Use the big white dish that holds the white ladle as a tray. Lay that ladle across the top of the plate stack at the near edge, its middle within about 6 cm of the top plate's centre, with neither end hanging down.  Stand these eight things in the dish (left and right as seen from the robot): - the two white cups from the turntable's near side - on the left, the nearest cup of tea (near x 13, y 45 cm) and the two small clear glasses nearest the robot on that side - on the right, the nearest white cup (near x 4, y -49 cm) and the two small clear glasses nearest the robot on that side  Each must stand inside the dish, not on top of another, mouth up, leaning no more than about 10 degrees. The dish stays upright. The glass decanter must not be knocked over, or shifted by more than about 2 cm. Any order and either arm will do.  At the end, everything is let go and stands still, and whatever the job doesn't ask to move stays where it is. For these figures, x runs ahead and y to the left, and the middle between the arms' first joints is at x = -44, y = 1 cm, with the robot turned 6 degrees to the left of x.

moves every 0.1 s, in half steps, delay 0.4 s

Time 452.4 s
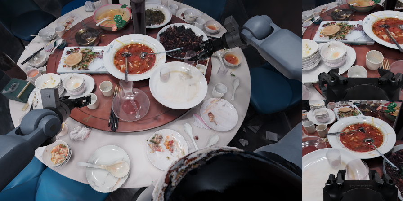C561 R537662401431570518525500597054e633606308 L411674344495568574600501506094e386591208

R492496499 L424568420501484498500
L429562426501486498500
L430560428500486500500
L446542449502488501500
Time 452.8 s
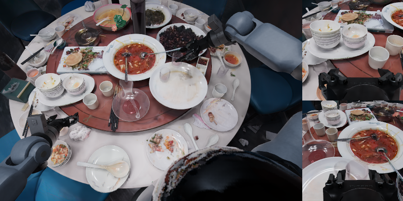C561 R524662399430570512517500599054e627604315 L394688328486567573599501517094e386601191

L466532465500492500500
L484514486
L492506493
hold
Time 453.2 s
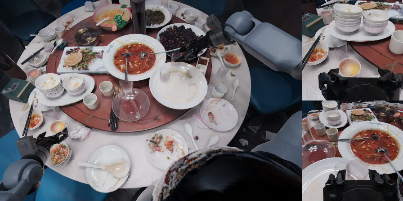C561 R524662399430570512517500599054e627603315 L381699314480566572596501526094e388609179

hold
hold
hold
R500516500 L496510511
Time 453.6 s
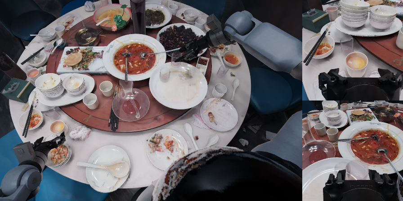C561 R524661399430570512517500599054e627604315 L379701312479566572596501528094e389611177

R500534500 L493520521
R501560498 L487536536
R501572498500500500490 L481550546
R501574496 L482548545
R499568496 L483540536
R501550498 L487528529
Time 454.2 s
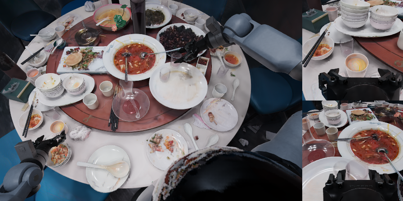C561 R524667400429570513517499599054e627605316 L378704317479566572596501528094e387608185

R501534498 L491522524
R500516500500500500514 L495510513501500498462
R500508500500500500510 L498502506501500498462
R500504500500500500507 L497500501500500500472
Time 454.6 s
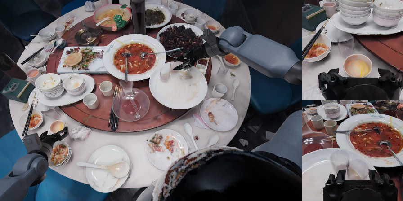C561 R524679399429570512516499599054e626607316 L375712324479566572596501528094e384604200

R500506500 L499500502500500500484
R501506498 L499500502500500500484
R501506498 L500500500500500500484
R503488499 L504484501
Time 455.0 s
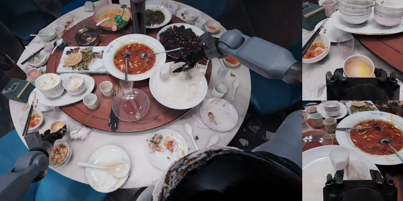C561 R524680399429569512516499599063e626607317 L375714326479566572596500528073e383604203

R503472499 L508466503
R515456499 L523444506502506501490
R529450496 L539436510504510501490
R557472495502502501500 L566434511504516499490
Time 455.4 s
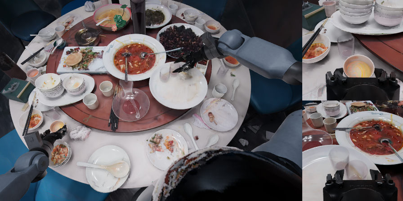C561 R525681399429570512516499599063e626607316 L375713325479567571596501528073e384604202

R575494493 L588438510503522499490
R596520485500504500531 L610438512503528499490
R605528484500504500531 L623440512503532499490
R614524477498504499522 L631438508503534499490
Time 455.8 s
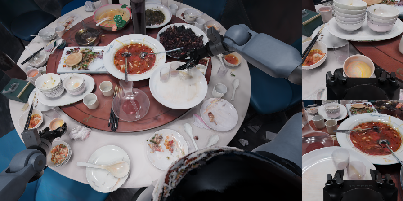C561 R531673399429570513517499599063e630607312 L381703326483567573598501521073e384602197

R617516476500506500506 L631436508502534501490e501500490
R619516476502506501500 L630432506502534501490e501500496
R618522474500506500500 L629432501503534499490
R614532477500508500500 L625432500503532499490
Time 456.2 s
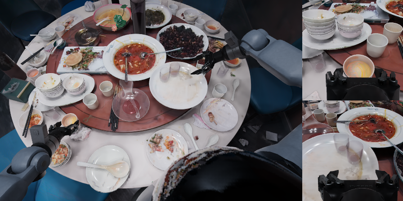C561 R552678394430570513518500598093e638610302 L405692327500567574600500500073e385601193

R612542478500508500500 L626428503504532501490
R609556473499508497500 L628430505502530501490
R609562473499510497500 L627434507502528501490
R600560474498510499500 L627440513504524501490
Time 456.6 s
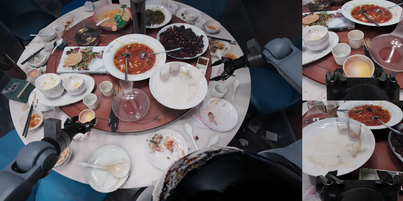C561 R576682389430569517523498597093e644613290 L430680327517567572597500477073e385599194

R592556475498510499500 L628448516502520501490
R566540481498508499500 L630456527502516501490
R547528487 L628464535502512501490
R521512495 L626474545502508501490
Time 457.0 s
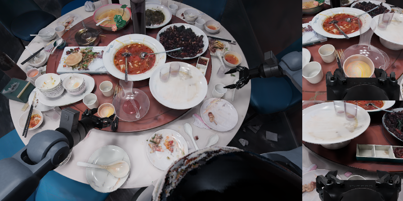C561 R597694384432570521528499596093e647615283 L455668328530567568591500459073e387590205

R510506497 L620478557
L614484568
L609488577
L602492589503496499490
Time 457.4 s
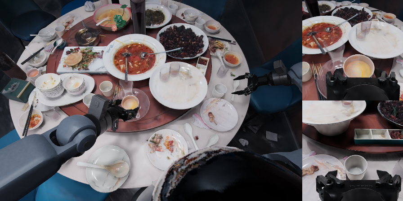C561 R607700381433570523532499595093e648615281 L481661335536567565588500452073e393580228

L597494598503494499490
L590496604503494499490
L586496609503494499490e580536598
L580498605503494499490e574548586
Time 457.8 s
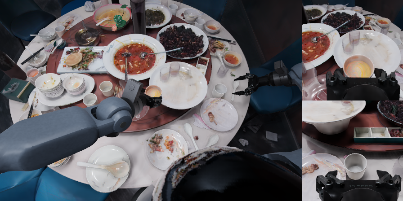C561 R607700381433570523531499595093e648615281 L505660349535567565588500452073e407575254

L573502598503492499490
L552498576503494499490
L536496553e532540535
L513496528e509532518
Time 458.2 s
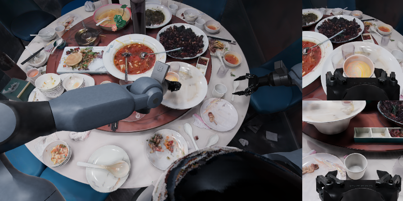C561 R607700381433570523531499595093e648615281 L523661369534567566589500454073e423579274

L507498509
L503494503
L503494503
L504496501
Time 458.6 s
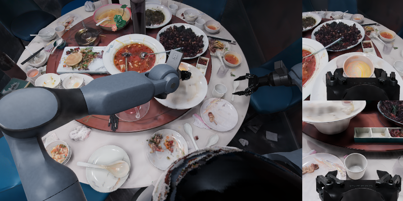C561 R607700381433570523531499595093e648615281 L531662379532566567590500457073e432585283

L502496501
L502496501
L502496501
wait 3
R490510503 L500516500
R480522508 L500534500
R464540511499500497500 L499562496
